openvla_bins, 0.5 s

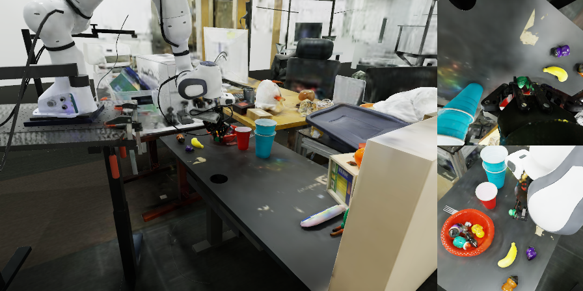R -1 -31 1247, 11 82 56, -82 -24 52, 28. Camera 548, 1 -91 -40

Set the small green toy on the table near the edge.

112 152 82 128 128 128 0
